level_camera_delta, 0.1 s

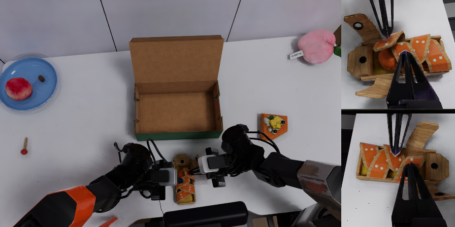R 61 806 113, -81 57 -13, -16 0 99, 0. L 28 819 91, 83 56 2, 1 2 -100, 0. Camera 870, 0 94 34, 100 0 0

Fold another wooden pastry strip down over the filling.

R494508497499499499500 L499504498497500503500
